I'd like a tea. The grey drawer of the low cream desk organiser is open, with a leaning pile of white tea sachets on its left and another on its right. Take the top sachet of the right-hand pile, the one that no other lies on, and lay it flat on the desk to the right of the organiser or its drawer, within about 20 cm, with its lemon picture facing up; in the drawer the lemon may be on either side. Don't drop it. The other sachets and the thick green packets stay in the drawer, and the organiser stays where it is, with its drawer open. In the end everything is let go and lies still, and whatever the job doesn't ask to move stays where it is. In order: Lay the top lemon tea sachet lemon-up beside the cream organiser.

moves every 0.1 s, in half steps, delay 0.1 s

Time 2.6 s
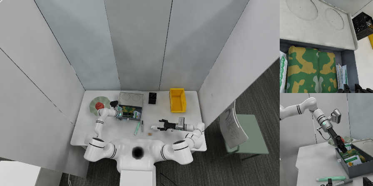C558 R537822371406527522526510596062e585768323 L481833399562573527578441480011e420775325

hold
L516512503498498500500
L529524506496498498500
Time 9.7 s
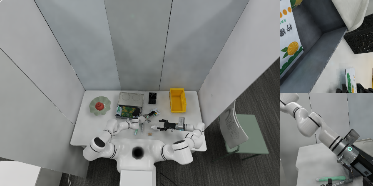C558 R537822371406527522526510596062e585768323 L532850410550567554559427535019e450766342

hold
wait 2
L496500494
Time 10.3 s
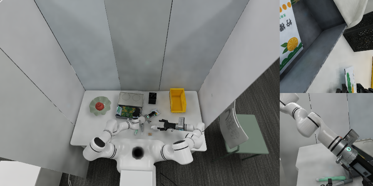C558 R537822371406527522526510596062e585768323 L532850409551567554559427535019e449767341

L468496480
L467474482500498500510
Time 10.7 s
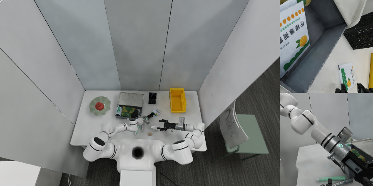C558 R537822371406527522526510596062e585768323 L529845404552567554559427535025e440770339

L467406488500498502533
L478440500500500502521
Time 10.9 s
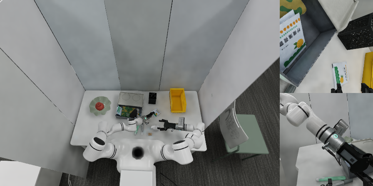C558 R537822371406527522526510596062e585768323 L527836401552567553559427535048e435769340

L482486507500498502505
L490502507
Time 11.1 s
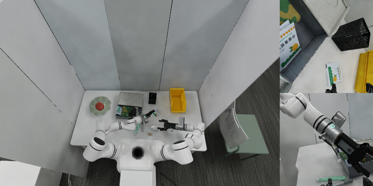C558 R537822371406527522526510596062e585768323 L525832401552567553559427535061e432767342

L496500504
hold
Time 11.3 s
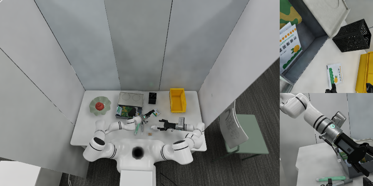C558 R537822371406527522526510596062e585768323 L525832401551567554559427535061e431767342

hold
hold
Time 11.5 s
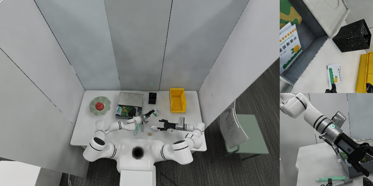C558 R537822371406527522526510596062e585768323 L525832401551567554559427535061e431767342

hold
hold
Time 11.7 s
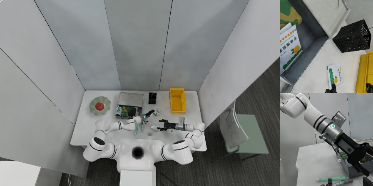C558 R537822371406527522526510596062e585768323 L524832402551567554559427535061e431767342

hold
hold
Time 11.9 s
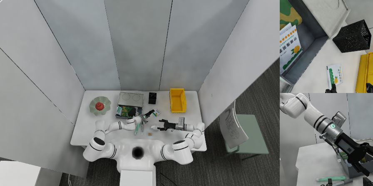C558 R537822371406527522526510596062e585768323 L524832402551567554559427535061e431767342

hold
hold
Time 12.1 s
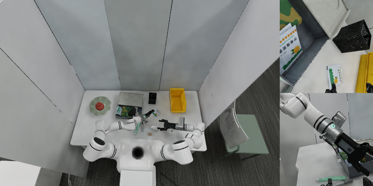C558 R537822371406527522526510596062e585768323 L524832402551567554559427535061e431767342

hold
hold
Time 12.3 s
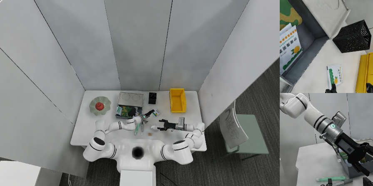C558 R537822371406527522526510596062e585768323 L524832402551567554559427535061e431767342

done
